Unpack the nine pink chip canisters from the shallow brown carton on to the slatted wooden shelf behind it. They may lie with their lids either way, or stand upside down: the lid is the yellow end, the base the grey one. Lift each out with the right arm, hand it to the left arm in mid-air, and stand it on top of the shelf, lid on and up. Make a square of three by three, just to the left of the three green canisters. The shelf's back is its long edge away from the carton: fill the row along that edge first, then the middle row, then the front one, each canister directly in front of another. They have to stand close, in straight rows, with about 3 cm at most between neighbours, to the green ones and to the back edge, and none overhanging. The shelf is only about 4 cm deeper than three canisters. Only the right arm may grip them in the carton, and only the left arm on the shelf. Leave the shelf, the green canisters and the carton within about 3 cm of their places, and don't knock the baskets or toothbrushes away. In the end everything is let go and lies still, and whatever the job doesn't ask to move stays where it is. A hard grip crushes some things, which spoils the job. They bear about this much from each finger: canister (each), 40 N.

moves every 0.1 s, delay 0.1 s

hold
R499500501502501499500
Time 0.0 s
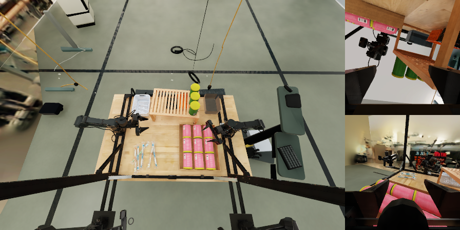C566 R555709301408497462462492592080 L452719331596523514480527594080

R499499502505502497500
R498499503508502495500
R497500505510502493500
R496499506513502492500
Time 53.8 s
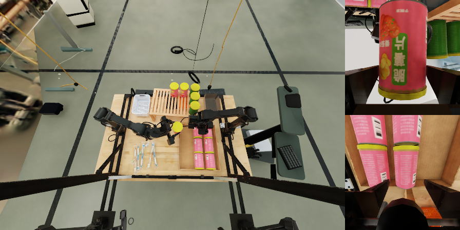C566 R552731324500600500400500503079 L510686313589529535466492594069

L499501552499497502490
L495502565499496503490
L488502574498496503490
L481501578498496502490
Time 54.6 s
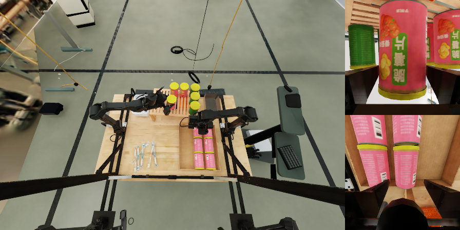C566 R552731324500600499400500503079 L498686367583536543455497589069

L456500553498496500490
L458500543499497499490
L464499533500498499490
L472500523500498499490
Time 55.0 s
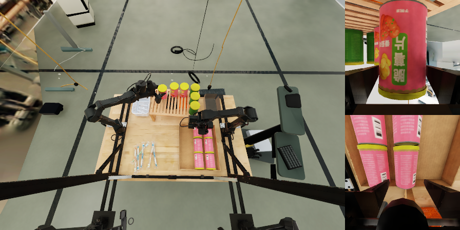C566 R552731324500600499400500503079 L479685390581536547450500587069

L483500512
L493501504
hold
hold
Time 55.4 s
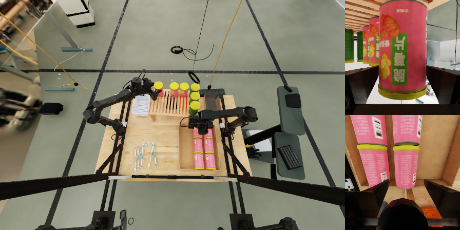C566 R552731324500600499400500503079 L474685393581536547449501586069

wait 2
R500502500 L501501501
R499504500 L504501502
R500509501 L507502504
R500512501 L510504506
R499514501 L511504507
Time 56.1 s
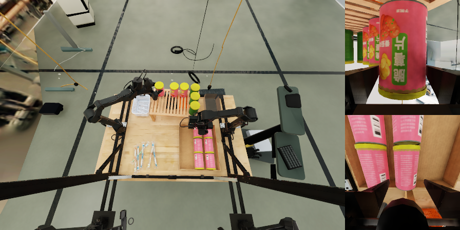C566 R552734324500600499400500503079 L476686394581536547450501586069

R499514501 L511504508
R499514500 L511504508
R499514500 L511505507500500499490
R500514500 L509507506
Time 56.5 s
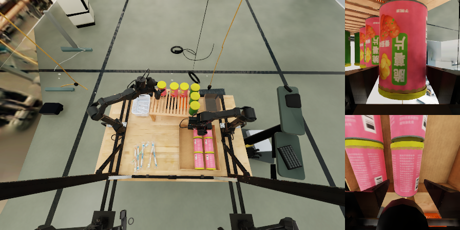C566 R552739324500600499400500503079 L481688397581536547450500586069

R500514500 L507508505
R500512501 L504507503
R500510500 L501507501
R499506500500500500492 L500505500500500500514
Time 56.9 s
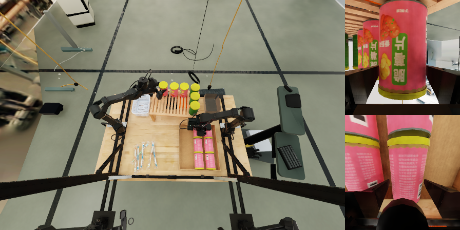C566 R552745324500600499400500503079 L483691398581535547450501587069

R500503500500500500492 L500503500500500500511
R500501500500500500484 L500501500500500500509
R500501500500500500484
R499498500500500500484 L496500498
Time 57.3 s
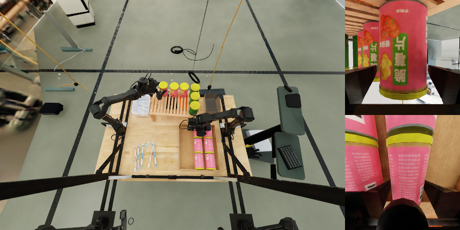C566 R552746324500600499400500503068 L483691398581535547450500587079

R500496500500500500492 L493499496
R500491500500500500492 L491497494
R500488501500500500492 L489495494
R499486501 L490495492
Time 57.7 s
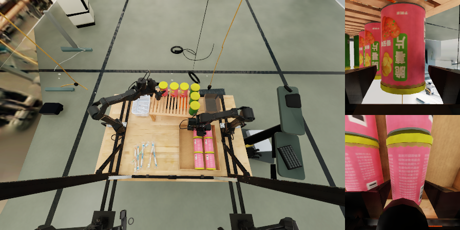C566 R552743324500600499400500503068 L480690396581535547450501586079

R499485501 L491495491
R499485500 L494494490
R500485500 L495493489
R500485500 L496492489
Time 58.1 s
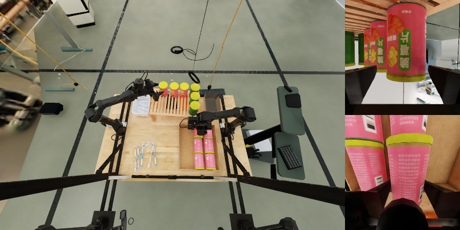C566 R552738324501600499400501503068 L477688393581535547450500587079

R500485500 L496492489
R499485500 L496493489
R499485500 L496492489
R500485500 L496493490503503500500
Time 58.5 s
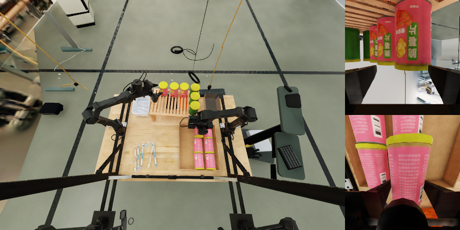C566 R552732324501600499400501503068 L476684388581535547450500587079

R500486500 L497493490506505499500
R499486499499503502490 L497494491509508499500
R499487498497505504490 L498494491510510499500
R499490496494510507490 L498493491511511498500
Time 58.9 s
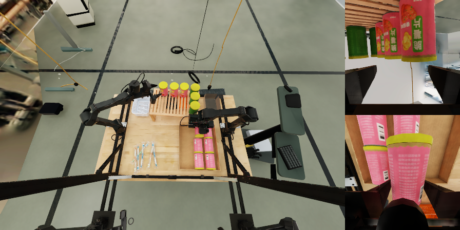C566 R552726324499600498400499504068 L475681385585530543457494590079

R498491494492513509490 L497493491511510498500
R498491493491515511490 L497493490511510498500
R498492492491514511490 L498494490511511499500
R498492493491515511490 L498494491511511499500
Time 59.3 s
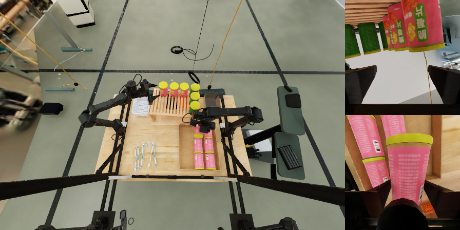C566 R552723321485598489403488523068 L474678381592521533470481594079

R498492493491515511490 L498495490511511499500
R498491493490515511490 L497494491511510498500
R498491493490515511490 L497494490511510498500
R498491493491515511490 L498494490511510498500
